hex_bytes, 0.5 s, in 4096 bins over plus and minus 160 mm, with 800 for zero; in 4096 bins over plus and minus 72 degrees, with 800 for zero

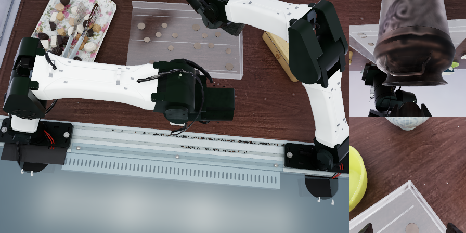R 188 760 565, 43 70 56, 79 1 -61, 74. L 29 630 301, 8 70 71, -99 0 11, 24. Camera 817, 1 95 30, 100 -2 0

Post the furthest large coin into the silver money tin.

7887ED8668008007FE64B835810834800800800CB5
